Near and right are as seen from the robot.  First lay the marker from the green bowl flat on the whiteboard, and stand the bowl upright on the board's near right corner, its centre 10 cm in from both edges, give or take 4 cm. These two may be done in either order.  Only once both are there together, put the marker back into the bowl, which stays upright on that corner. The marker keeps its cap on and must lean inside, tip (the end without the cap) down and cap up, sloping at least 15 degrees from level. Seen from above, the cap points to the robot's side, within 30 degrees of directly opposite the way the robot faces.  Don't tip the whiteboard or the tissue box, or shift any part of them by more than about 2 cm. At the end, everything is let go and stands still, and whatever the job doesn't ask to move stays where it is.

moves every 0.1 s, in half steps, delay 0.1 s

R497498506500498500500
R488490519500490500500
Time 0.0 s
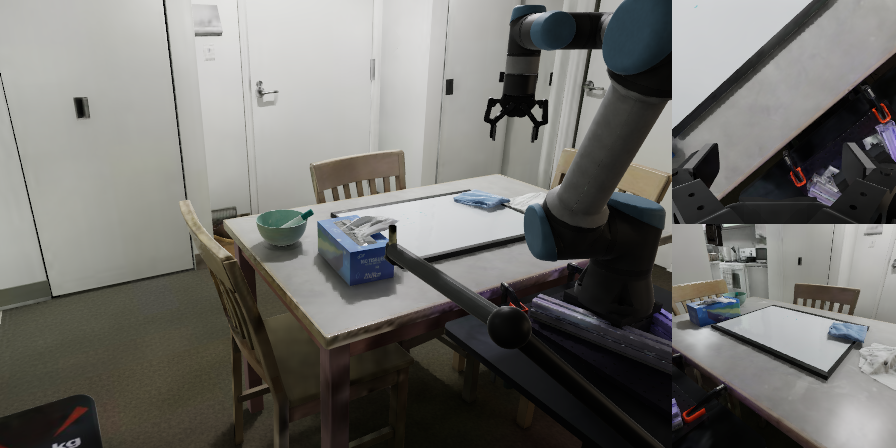C521 R610570559499600496597500474085

R473480540500478500500
R452472562500466500500
R432470584499456499500
R409472599499448499500
R386478612499438499500
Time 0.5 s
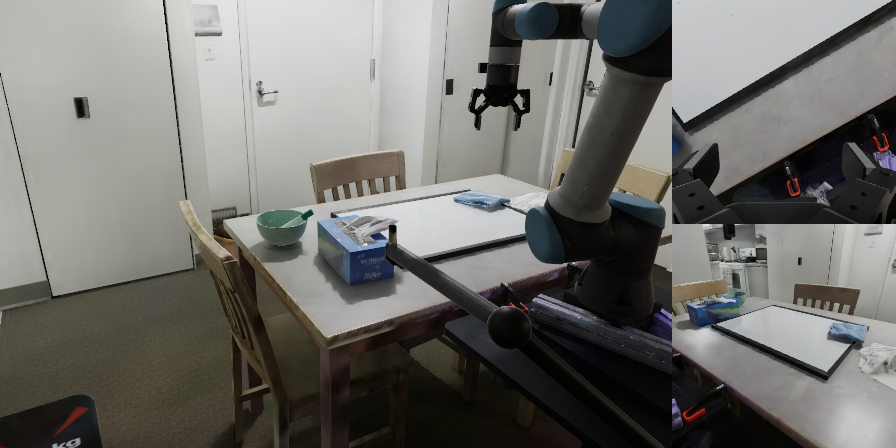C521 R601564572500600496600500497085

R359490617500432500500
R332506619499426499500
R306526611499424499500
R285546597499422499500
R266570576499420499500
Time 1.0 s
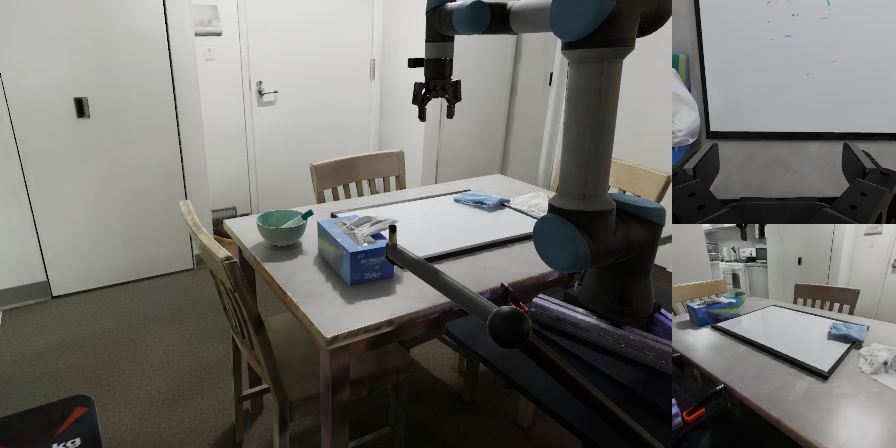C521 R565564598503600497587499550085

R255590552499420499500
R252608527499420499500
R258622500499424499500
R269632474497428497500
R289634455498434496500
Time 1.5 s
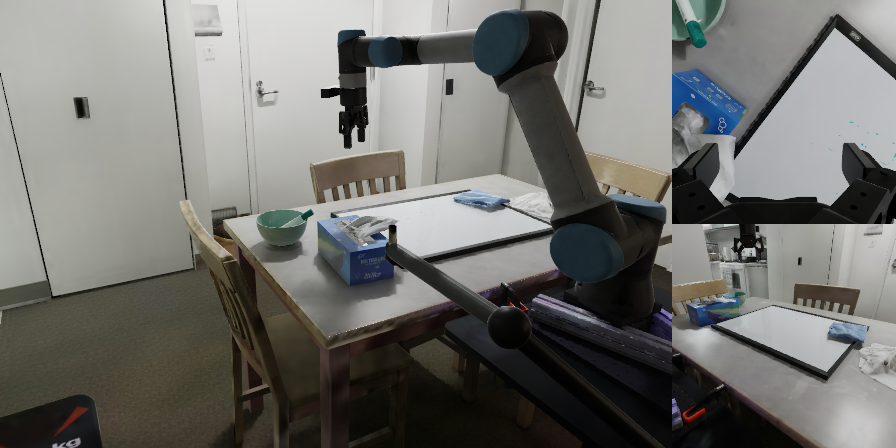C521 R510586607505600498541499591085

R313630442500440497500
R345620436499448499500
R377604438499458499500
R412580447499470499500
R448552465500482497500
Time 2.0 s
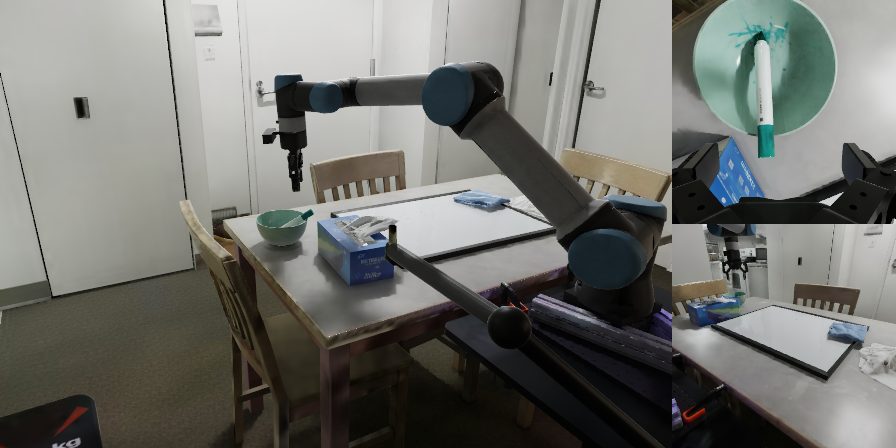C521 R472612594506600500500500600085

R478526482499492499500
R494512495
R500508497
R501506499
R501506499
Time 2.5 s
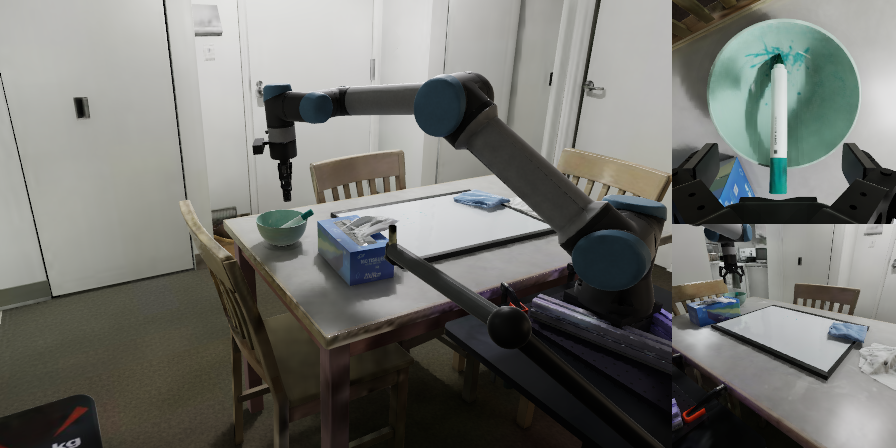C521 R467616591506600500495500600085

R501506499
R501506499
R501504499
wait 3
R501514499500500500460
R504526498500500500460
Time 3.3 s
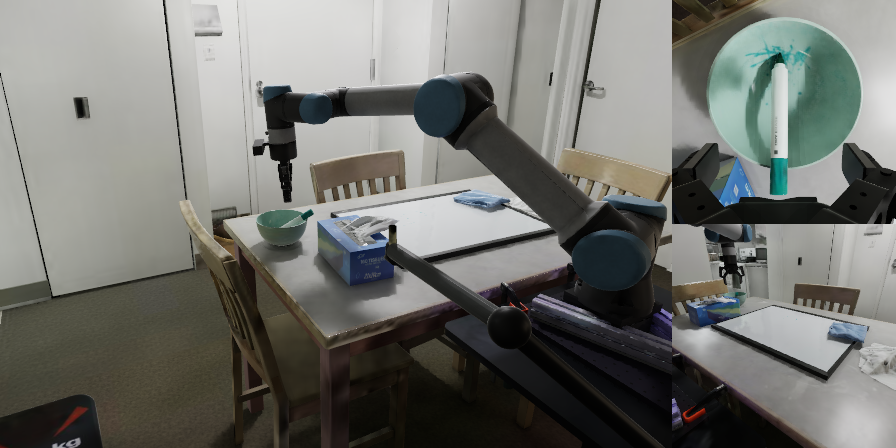C521 R467617591507600500495500600084

R504534498500502500460
R504532498500502500474
R501530499500502500489
R503532500
R503532500
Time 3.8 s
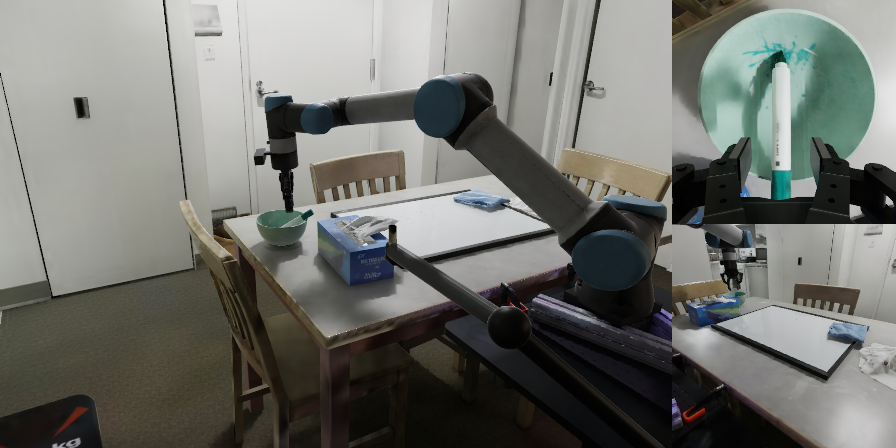C521 R468624591507600500495500600042

R504534498
R503534500
R503534500
R501534501
R504534501
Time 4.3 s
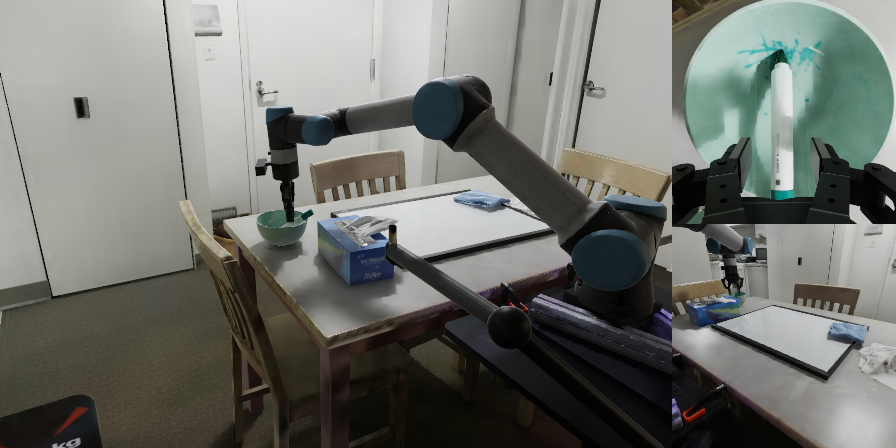C521 R469631590507600500495500600042

R503528503
R501520501
R501512501
R501508501
R501504501
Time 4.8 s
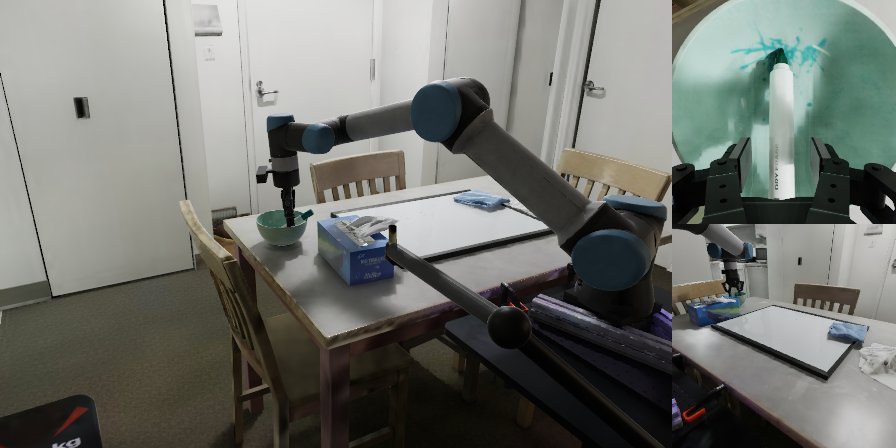C521 R469636590507600500495500600042

hold
hold
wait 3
R500498500500502500460
R500498500500502500460
R500498500500500500460
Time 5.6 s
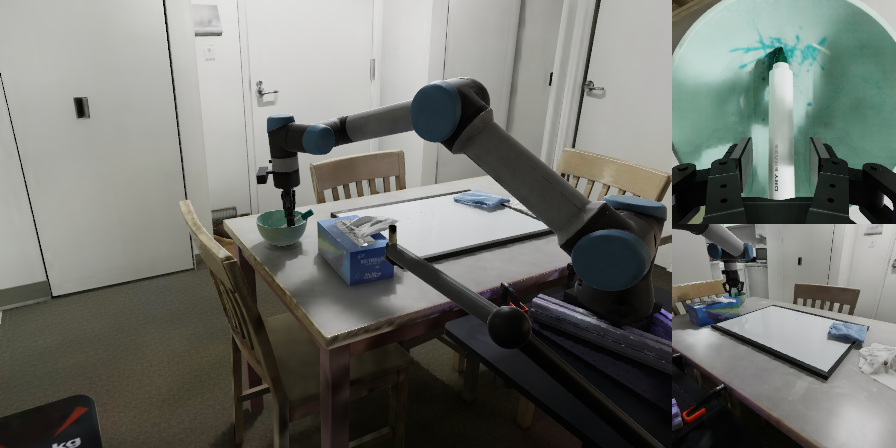C521 R469636591507600500496500600033

R500498500500500500475
R500496500500500500483
R500496500500500500483
R500484500500500500483
R499472501
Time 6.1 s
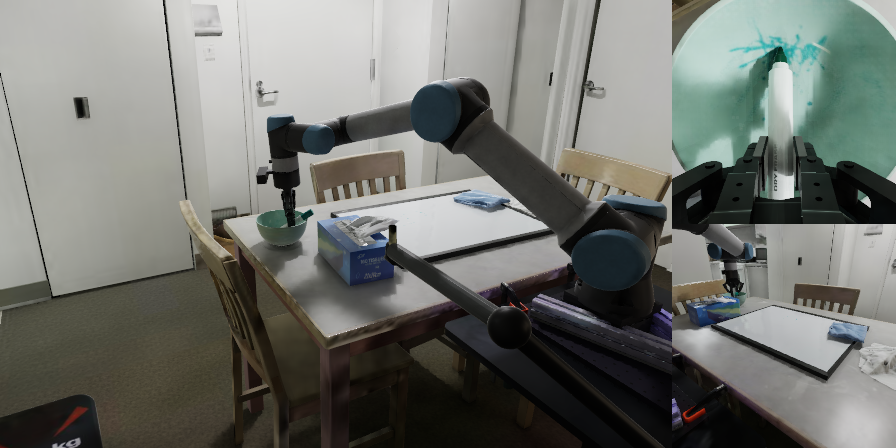C521 R469636590507600500496501600017

R497462500500500517490
R496460502499500533490
R497460500500500544490
R496458502500500544490
R497458500500500544490
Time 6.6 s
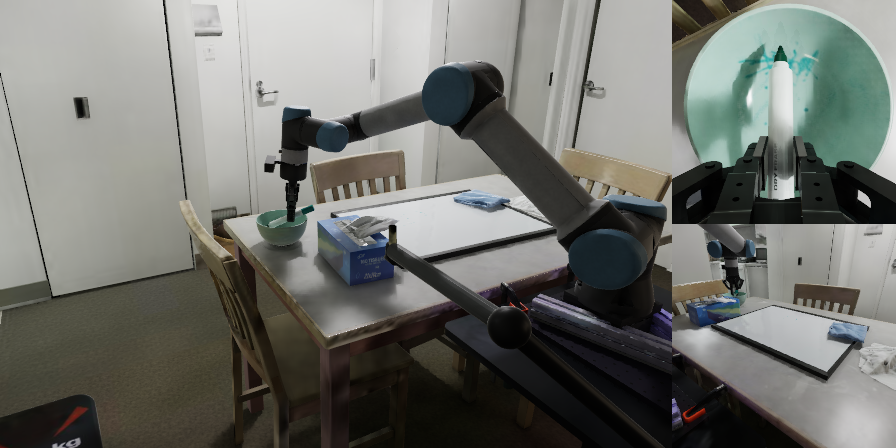C521 R468629591485599499496500600017

R497458500498500545490
R497460500497500544490
R496460499498500542490
R499470499499500527490
R501482499502500513490
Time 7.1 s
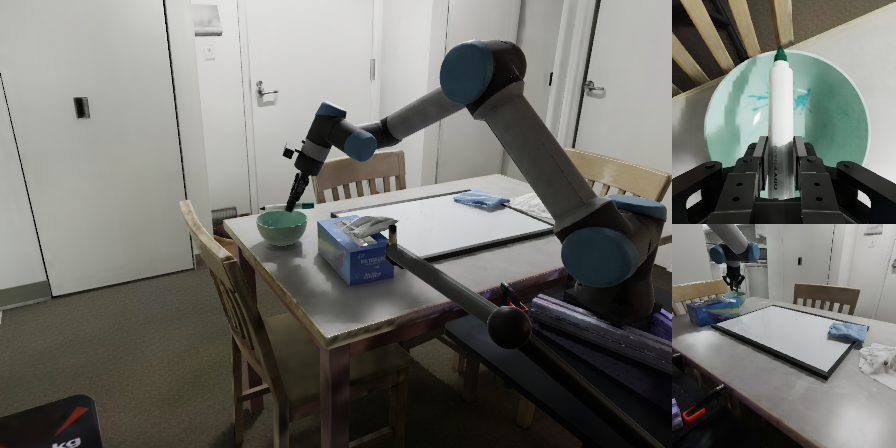C521 R468622591456590498496501600017

R501492499
R500494500
R500494500
R500494500
R500496497
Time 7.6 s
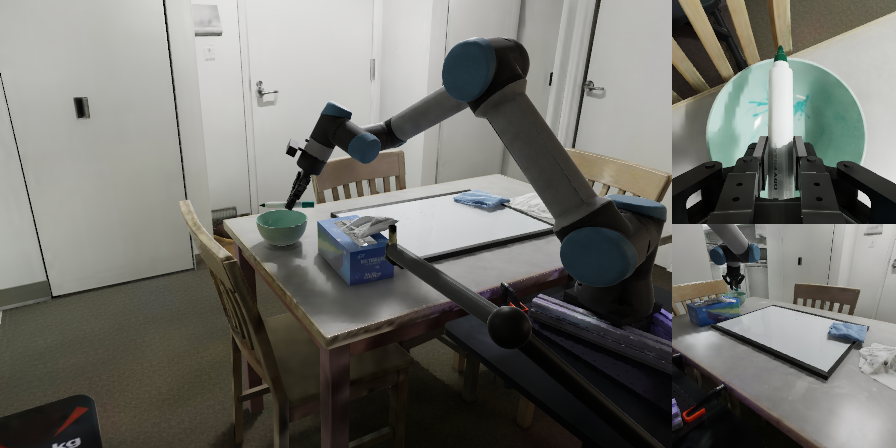C521 R468621591453589498496500600017

R500496500
R500498500
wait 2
R513502510500504500490
R549510538499514499490
R605524575499528499490
R661536606499542499490
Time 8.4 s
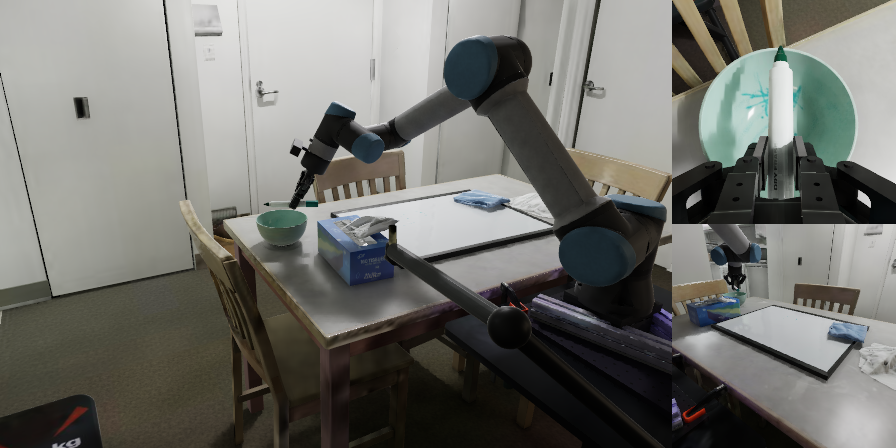C521 R473622595454589500501500600017

R708542614500554500490
R744544609501562499490
R766544589501568499490
R773540563500568500490
R763534534499566501490
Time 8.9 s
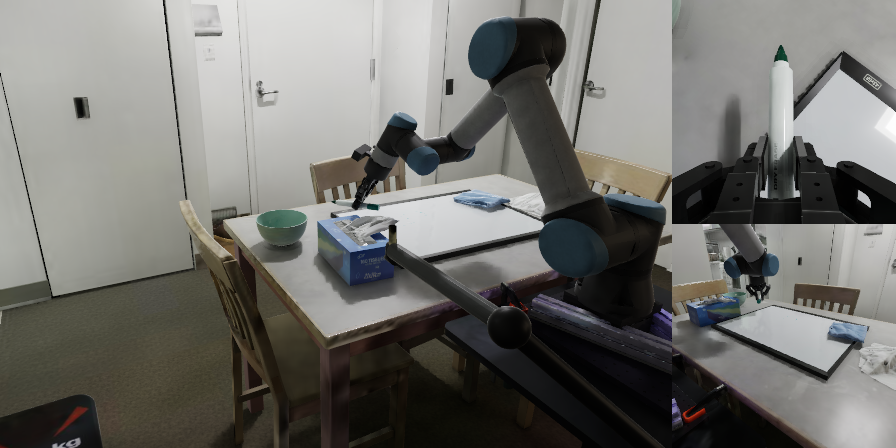C521 R524631617459589521545500589017

R738528508500560500490
R701522489500554500490
R652516482501542501490
R594508485501526501490
R541504492500510500490
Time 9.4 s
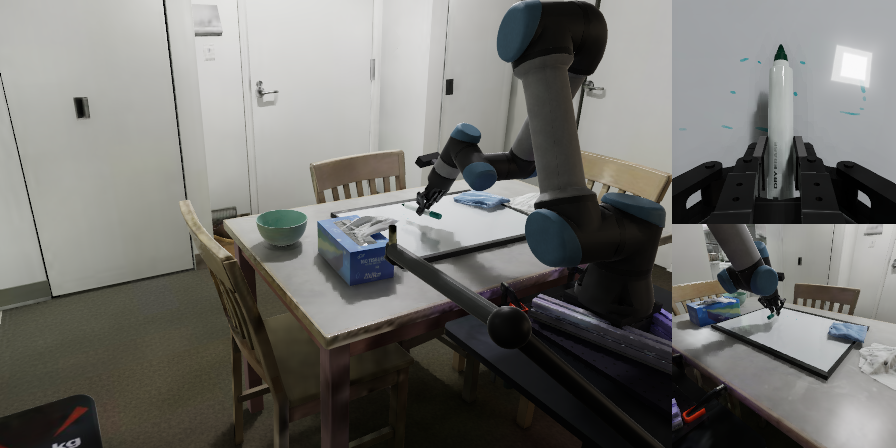C521 R570637618471589536577500563017

R510502498
R500502500
hold
hold
R500512500
R500524500
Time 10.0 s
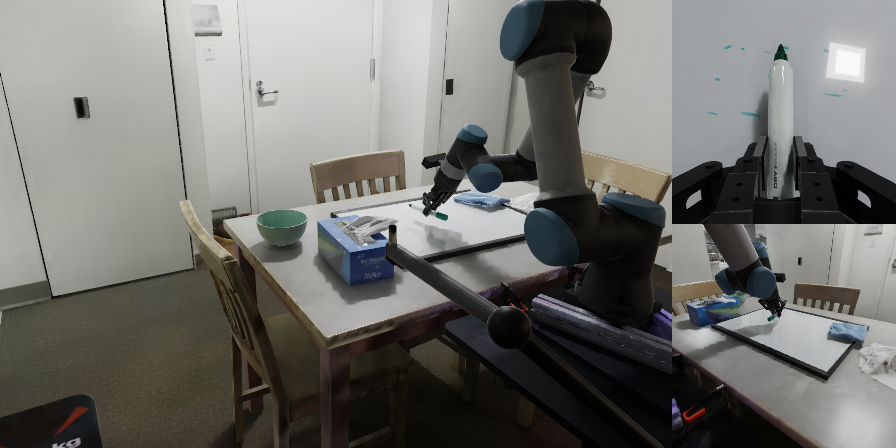C521 R573637617472589537579500561017

R500534500
R501530499
R500526497
R501516496
R501514496
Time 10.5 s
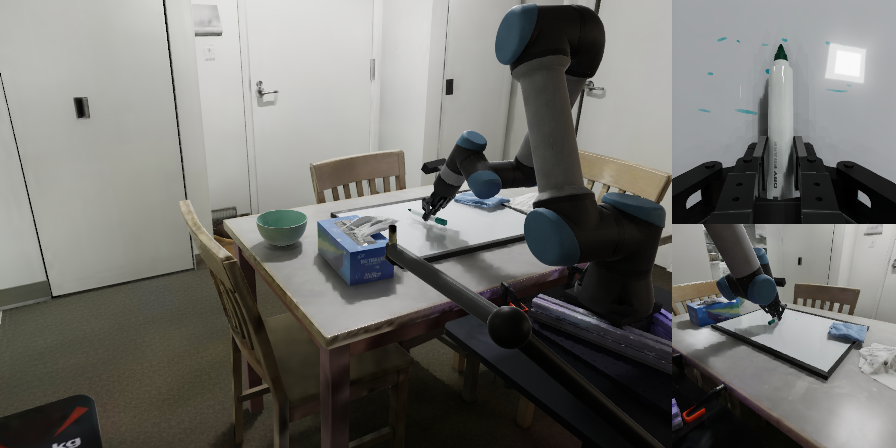C521 R573642618472588537579500561017

R501508496
R500508497
R500508497500500500525
R500506497500500500525
R501504499500500500525
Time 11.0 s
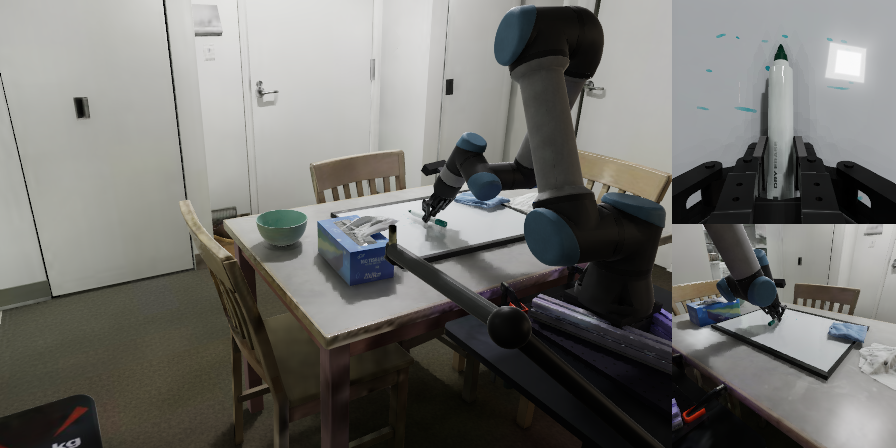C521 R573642618472588537579500561021

R501502499497500500516
R500498500
R500494500
R500478503
R500468503
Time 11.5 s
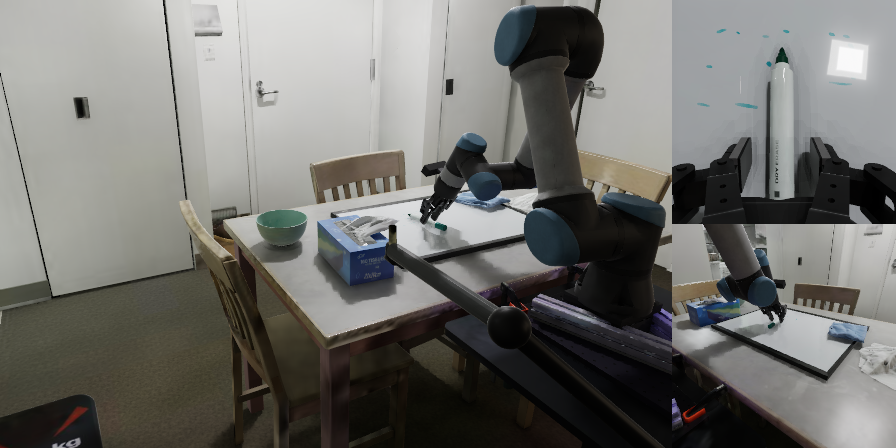C521 R573642617472589536579501561042

R500460503
R499466504
R499464504
R499464504
R499460504
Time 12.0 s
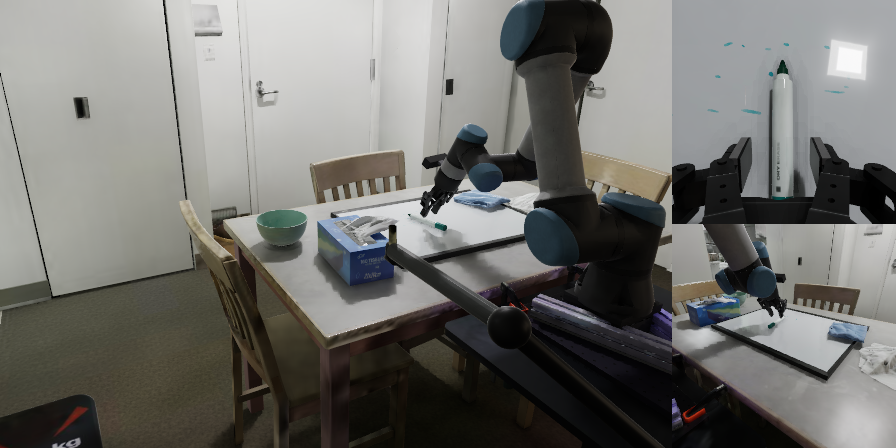C521 R573636617472589536579501561042

R499460504
R499464504
R499476504
R499486504
R499492504
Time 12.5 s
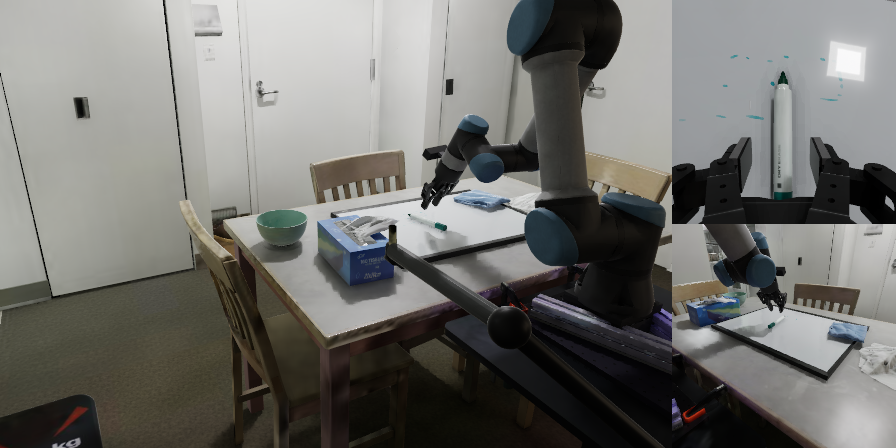C521 R573631617472589536579501561042

R499492504
R499494504
R500494503
R499494501
R499496501
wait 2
